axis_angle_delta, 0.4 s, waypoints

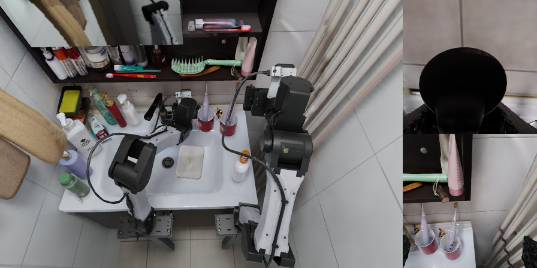R 265 -222 483, 93 -8 -37, -9 -100 0, 94. L 486 34 168, 92 6 -39, 6 -100 0, 44. Camera -160 -32 946, 53 -1 -85, -2 -100 -1

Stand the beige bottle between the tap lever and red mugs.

right position: 0.1 0.0 0.1; rotation: 0.23 0.86 0.45 0.7; gripper: 9.4
left position: -0.2 0.2 -0.9; rotation: -0.39 -0.51 0.77 0.7; gripper: 3.5
